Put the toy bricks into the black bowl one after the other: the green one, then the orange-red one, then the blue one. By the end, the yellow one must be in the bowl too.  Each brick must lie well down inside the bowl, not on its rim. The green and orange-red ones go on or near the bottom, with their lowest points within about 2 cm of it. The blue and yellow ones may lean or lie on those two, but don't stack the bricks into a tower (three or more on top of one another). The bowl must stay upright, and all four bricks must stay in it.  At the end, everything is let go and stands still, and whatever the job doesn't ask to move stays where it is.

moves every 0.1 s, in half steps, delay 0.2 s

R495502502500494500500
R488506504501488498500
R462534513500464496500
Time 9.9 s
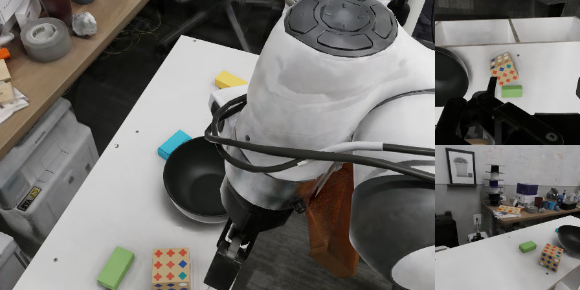C552 R503632319482598501460493408089e627529306

R434562523501440492500
R401588535500418489500
R377608542502402486500
R361620544503394486466
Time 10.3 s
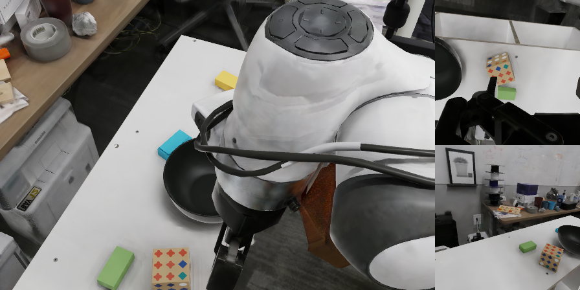C552 R501636320484599498478495403089e621529308

R352626545508388486466
R349626546509386489469
R349624546511386489478
R355620548510388491488
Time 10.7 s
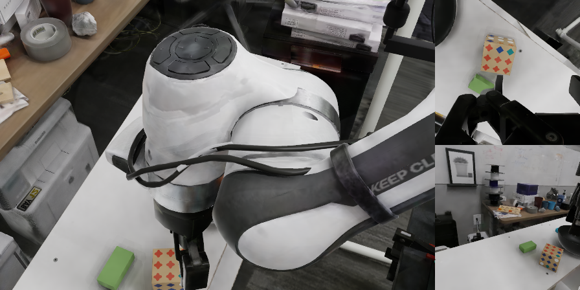C552 R485653326494600495530497405072e596533318

R360616551511390494500
R380602544509408495500
R400590537506426496500
R431560526503452497500
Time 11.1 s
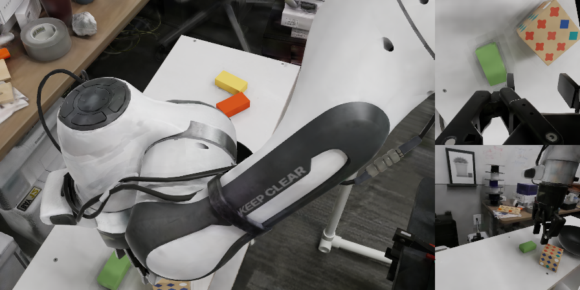C552 R467671331499600498576500436055e573546326

R456532518501472498500
R473508513501486498500
R483494510501492498500
R488488508501494498500
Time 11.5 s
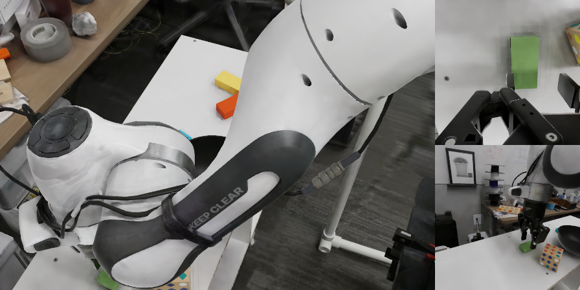C552 R458682334500600499590500455055e562556329

R491490507
R492492508
R494494508
R495496507
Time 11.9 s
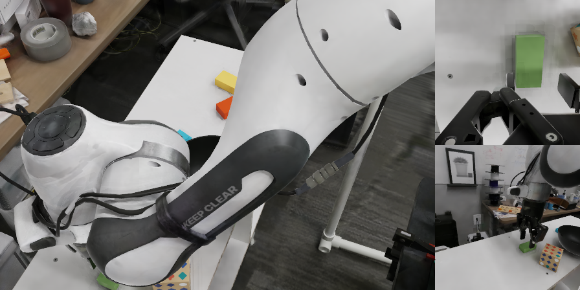C552 R457682334500600499590499457055e561557330

R496498505
hold
hold
hold
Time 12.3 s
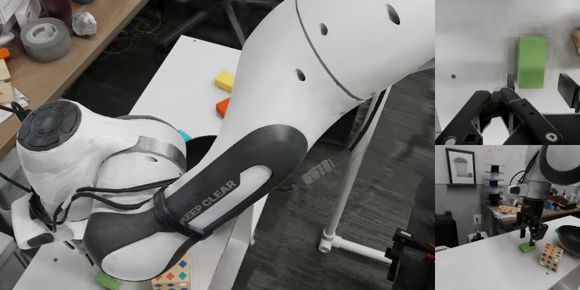C552 R457681336501600500591499458055e561558331

hold
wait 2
R499514497502500501505
R497528497502498501505
R495542496
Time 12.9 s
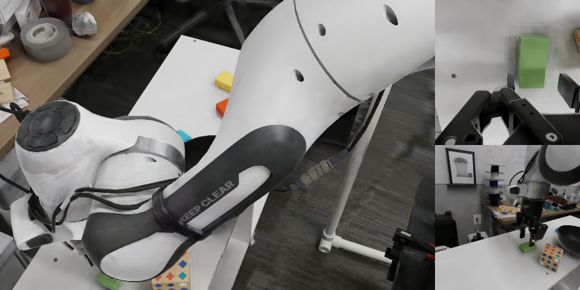C552 R457681335501600500591499458056e561558331

R490552494
R487544495
R484532496
R484518496500502504460
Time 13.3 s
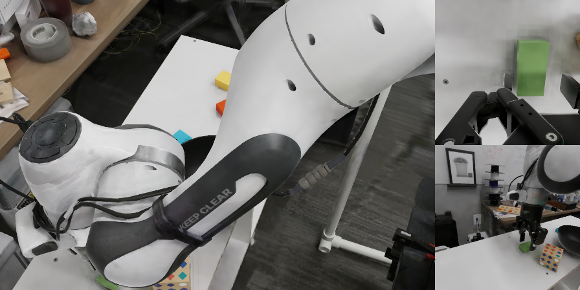C552 R458686335503600500591497460060e559560331

R486506497502502505460
R486502497502502505460
R488500497502502505460
R490502498502502505461
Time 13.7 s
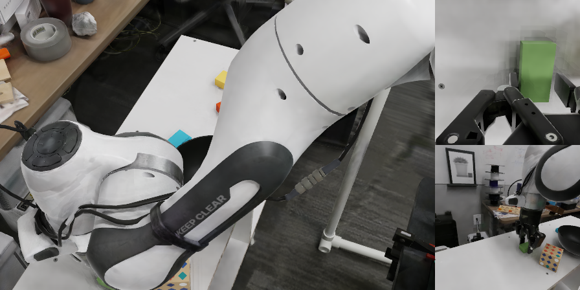C552 R457689335503600499592497460044e558562332

R492502499500502504468
R496492500501502503468
R499480502502502501468
R503442503
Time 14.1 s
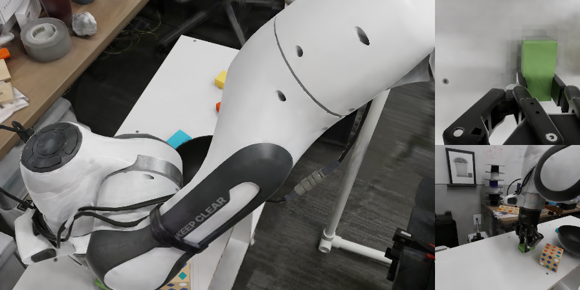C552 R456689334501600499592499460032e558562332

R505404504
R524380514501512498490
R543370522499520497490
R582394547497542497490
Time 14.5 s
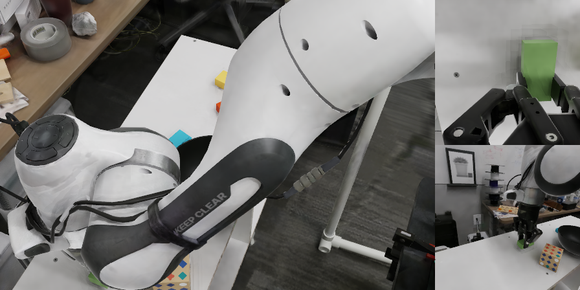C552 R454683335499600501591501460032e559560331

R616424570495560496490
R650458592496576494490
R666478601493584495490
R669488600494590498490
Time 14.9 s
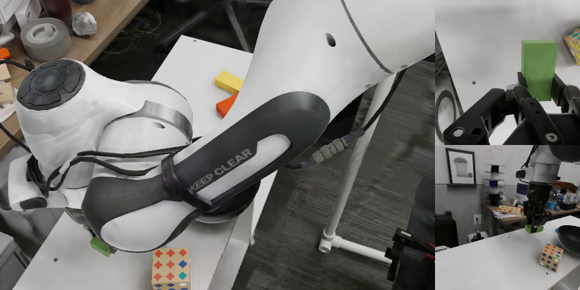C552 R459669343499600502581502442032e567551330

R666490596496592500490
R652490582497584503490
R636488569497574503490
R601488539495554502490
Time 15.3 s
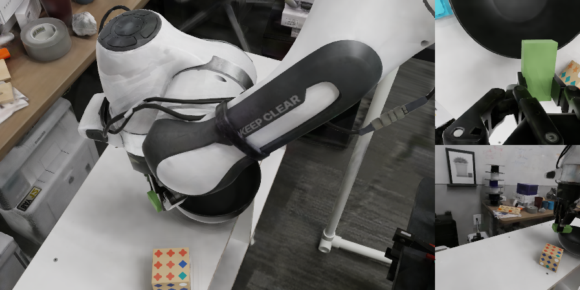C552 R480668361501600502549501413032e578543331

R571488516495536502490
R543490496495520502490
R527492487497512503490
R521492487497508503490
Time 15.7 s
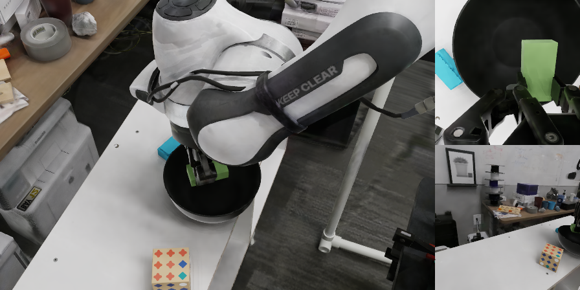C552 R493668371502600502525501403032e585539331

R518494488495506502490
R518494488495504502490
R516494487495504502490
R515492491
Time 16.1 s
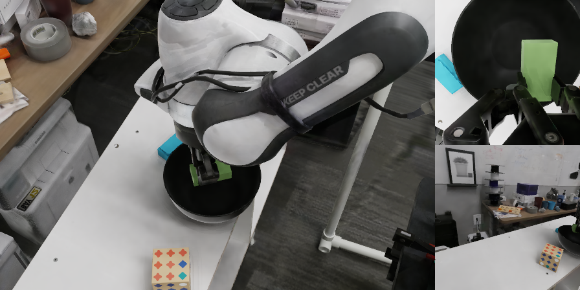C552 R494668370501600501522501403032e586539331

R511494494
R507496499
hold
hold
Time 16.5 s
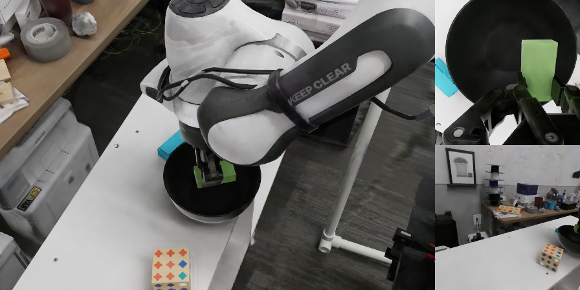C552 R495667369501600500520500402032e588538330

hold
R496502500
R496502498
R496502498
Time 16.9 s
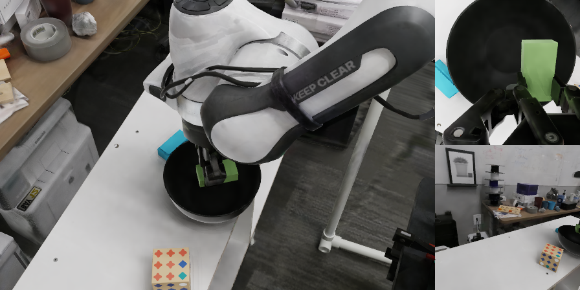C552 R496666369500600500521500402032e589537330

R496502500
R496502500
hold
hold
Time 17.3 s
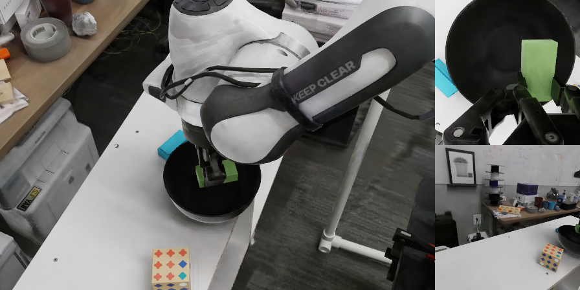C552 R496667369500600500521499402032e588537330

R497514503
R496528505
R494556504
R495582507
R496594505
R498594504
R500576504
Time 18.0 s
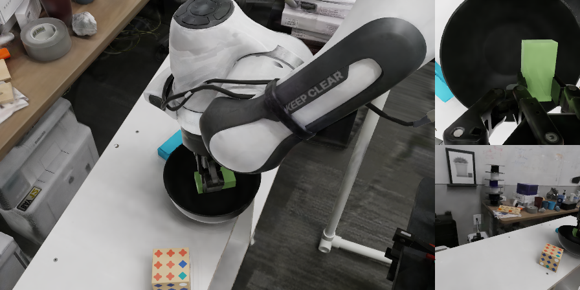C552 R495673369500600499521499402032e585540332

R500558506
R500534506
R499518508
R498506510504498500514
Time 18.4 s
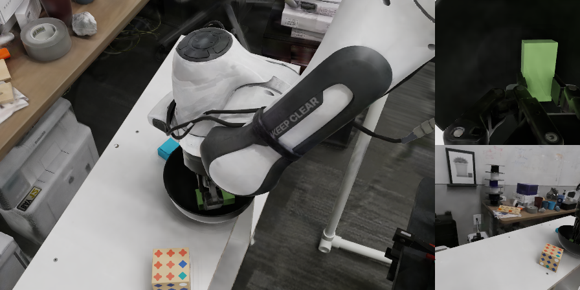C552 R495685368500600498520498402032e579544335

R498502510504498500512
R501502509505498498512
R501502509503498497506
R501490509
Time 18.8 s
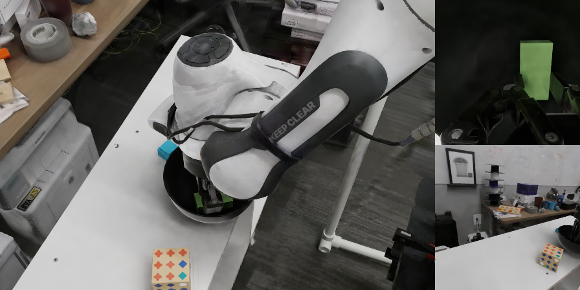C552 R495686368499600498520498402041e578545336

R501476507
R504444506
R507412505
R515400521502498496500
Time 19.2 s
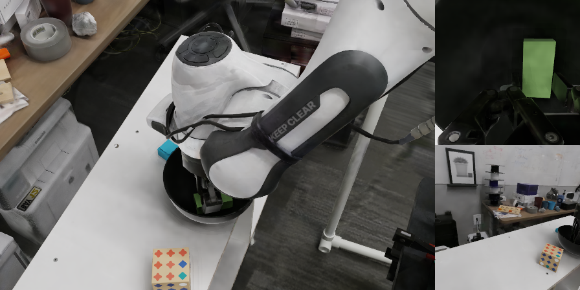C552 R494685369499600499521499402044e579544336

R522400537502494496500
R534428579500486496517
R543456615500478496517
R547480647498474495514
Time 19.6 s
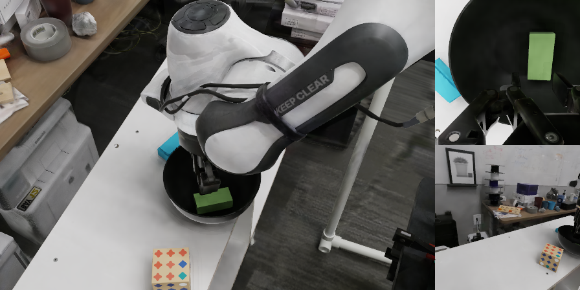C552 R494674373499600500523501403045e583541334

R547492660498470495505
R539506663497468497500
R531516662495468496500
R524544651495470496500
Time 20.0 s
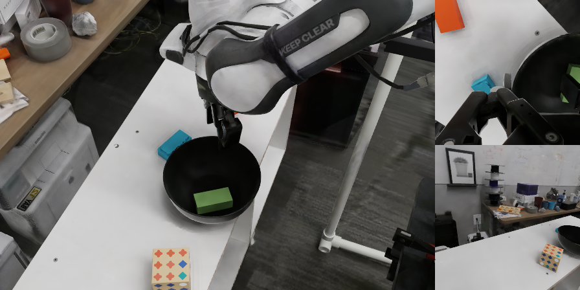C552 R501669396499600502535502406061e586541339

R519568642495470496500
R509578603494478498500
R501578572494484498500
R489556537496490498500
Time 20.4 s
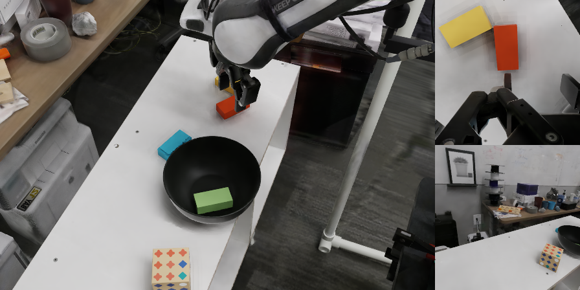C552 R507674419500600502549502413061e584547349

R482534517497494501500
R481512505
R484500502
R487496499
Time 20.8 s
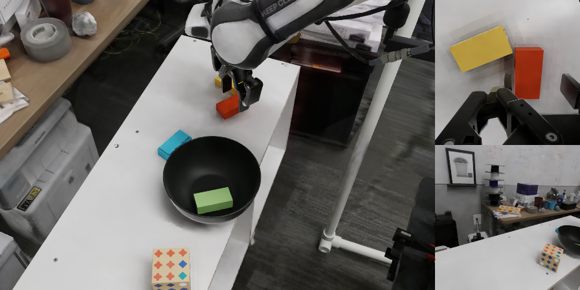C552 R509683426501600500553499415061e581554356

R488496497
R491498496
R491498496
R492500494
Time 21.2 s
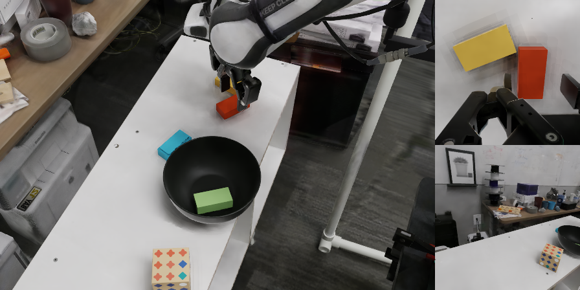C552 R508683427501600500553500415061e580555357

R492500494
R493500495
R495502496
hold
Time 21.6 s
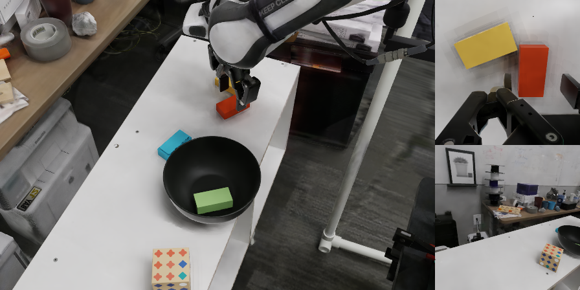C552 R507683427500600500554500416061e580555356

hold
hold
hold
hold
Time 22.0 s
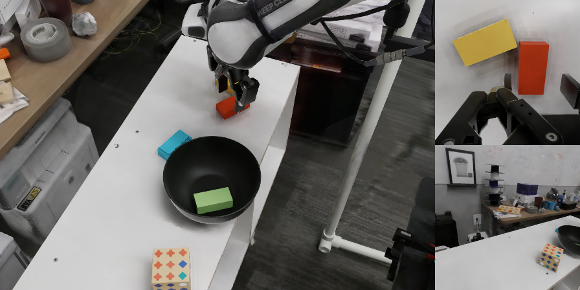C552 R507683426500600500554500416061e580555357

hold
R501508503
R500520504
R500532506
R499540508
R499534508
R499524508
R499512508502500501460
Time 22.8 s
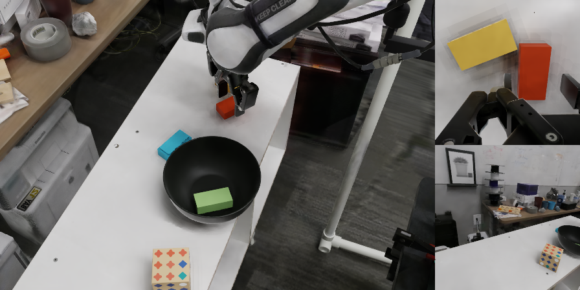C552 R507687426500600499554499416061e579557358

R499502508502500501460
R499498508502500501460
R501498509502500501460
R501500507502500501461
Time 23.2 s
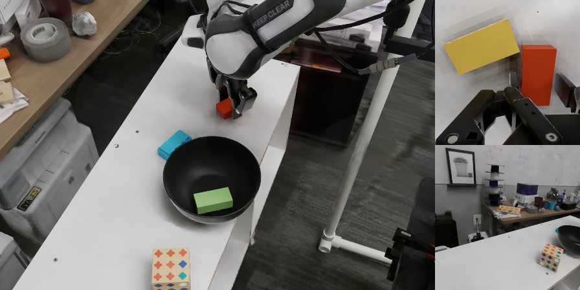C552 R506690426500600499554499416044e578558359

R502502505502500501468
R502488505502500501470
R503474503503500499470
R502432501501500498470
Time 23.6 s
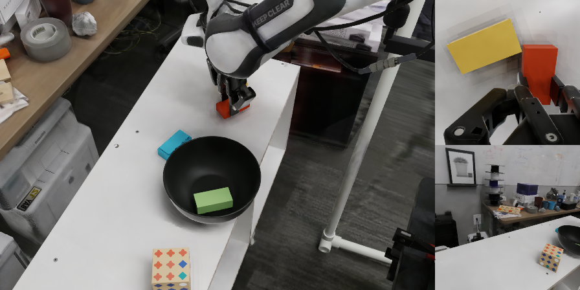C552 R506689427500600499554499416030e578558359

R503392497
R501372466499506497490
R498368436499512497490
R488400383499524497490
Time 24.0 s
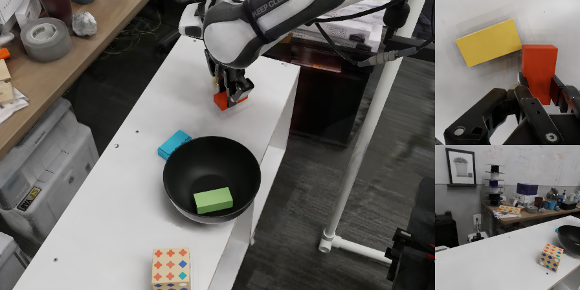C552 R505682429499600500554501416030e579556357

R481436336497532497490
R479468303495538496490
R480486293495542496490
R485490310499542497490
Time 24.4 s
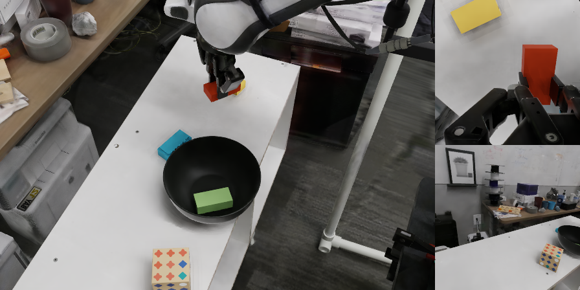C552 R499668416499600501545501411030e582548348

R489490333501540498490
R500490383502530501490
R510490424502522501490
R519490465502514501490
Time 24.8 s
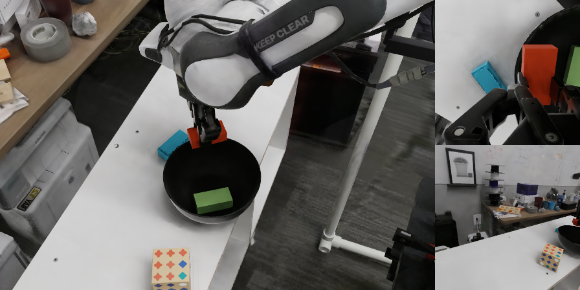C552 R493668389500600499529499404030e583543339

R522490483503510499490
R519492491503508499490
R517492490502506501490
R516492492
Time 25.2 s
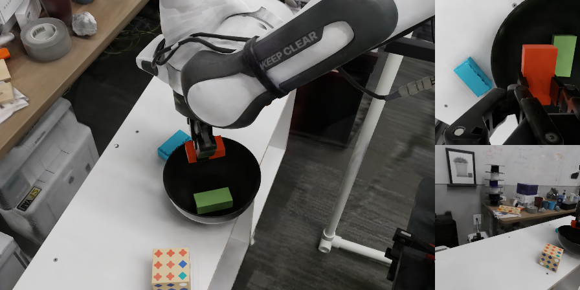C552 R492668383500600499523499403030e583542336

R516492492
R515492491
R511492494
R506496496
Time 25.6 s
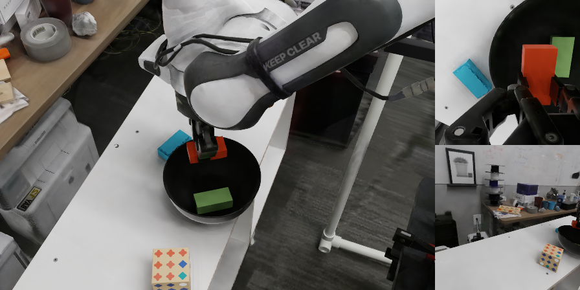C552 R493668382500600499522499402030e584541336

hold
hold
R498502504
R498502506
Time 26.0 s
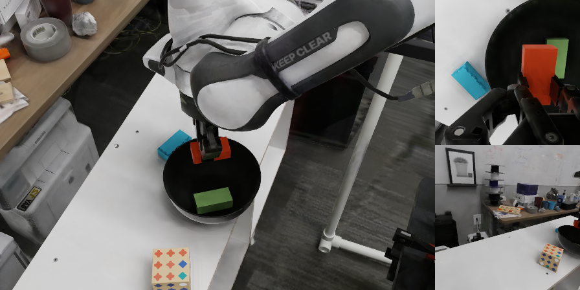C552 R495667381500600499521499402029e586540335

R498502506
R498502506
R497502503
R497502503
